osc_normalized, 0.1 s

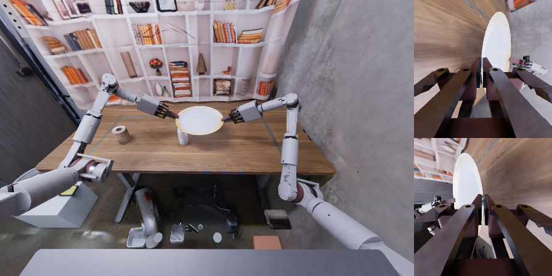R 741 -92 139, 36 75 -56, -6 -57 -82, 3. L 765 174 144, 16 -80 -57, -6 -59 81, 3. Base. Head 0 42. Camera 110 2 570, 75 0 -66, 0 -100 0

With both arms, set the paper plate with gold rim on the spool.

[-0.016, 0.034, 0.001, 0.000, 0.000, 0.000, 1.00, -0.017, 0.034, 0.001, 0.000, 0.000, 0.000, 1.00, 0.000, 0.000, 0.000, 0.000, 0.000]
